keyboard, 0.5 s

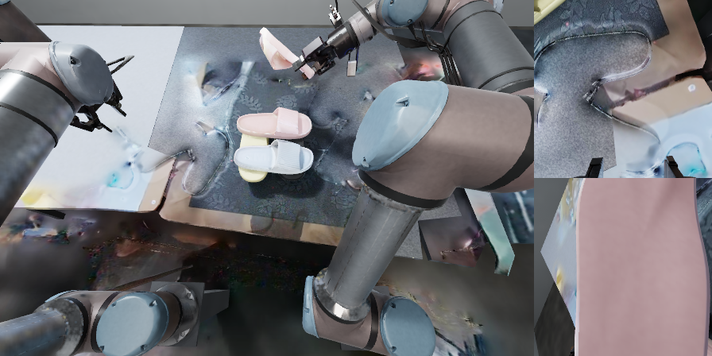R 99 475 595, -79 59 -15, 49 77 42, 75. L -408 455 391, 0 99 14, -50 12 -86, 50. Camera 764, 0 90 44, 100 0 0

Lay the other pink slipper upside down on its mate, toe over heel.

R> a14 f31 s30 i10 q13 l10 x40 L> f1
